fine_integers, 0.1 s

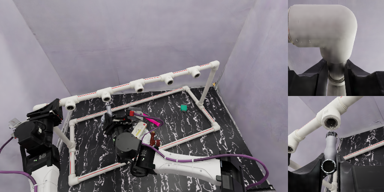R 306 183 360, 96 25 11, 26 -74 -62, 20. L 372 411 378, 97 26 2, -1 -2 100, 25. Camera -41 55 844, 67 -3 -74, -7 -100 -3
30618,18266,36016,-17026,3603,-17491,1965,37233,41077,37848,10782,13791,14167,2465

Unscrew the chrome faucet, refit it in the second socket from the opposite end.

30665,18264,36207,-16959,3657,-17433,0,37190,41035,37186,10828,14115,13842,0
